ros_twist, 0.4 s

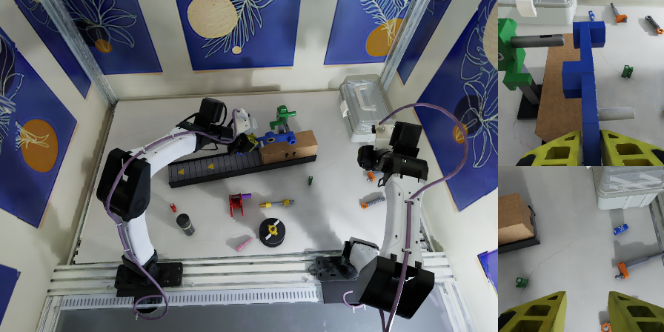R 273 -369 225, 67 -4 -74, -8 -100 -2, 27. L 374 -34 178, 15 -84 -52, -99 -17 -2, 10. Camera -196 -23 941, 53 1 -85, -3 -100 -3

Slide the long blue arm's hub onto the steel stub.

right_twist: {linear: {x: 0.000, y: 0.000, z: 0.001}, angular: {x: 0.00, y: 0.00, z: 0.00}}
right_gripper: {position: 0.027}
left_twist: {linear: {x: 0.026, y: 0.008, z: -0.006}, angular: {x: -0.01, y: 0.03, z: -0.01}}
left_gripper: {position: 0.000}
